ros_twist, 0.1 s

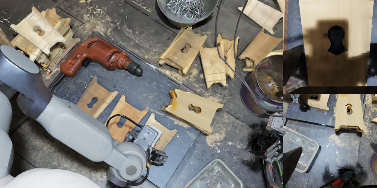R 441 -141 242, -14 52 -84, 97 26 0, 100. L 293 92 28, 37 0 -93, 0 -100 0, 101. Camera 114 5 1186, 25 17 -95, 57 -82 0

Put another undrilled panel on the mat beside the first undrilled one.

right_twist: {linear: {x: 0.000, y: 0.000, z: 0.000}, angular: {x: 0.00, y: 0.00, z: 0.00}}
right_gripper: {position: 0.101}
left_twist: {linear: {x: 0.003, y: -0.004, z: 0.014}, angular: {x: 0.00, y: 0.00, z: 0.00}}
left_gripper: {position: 0.101}
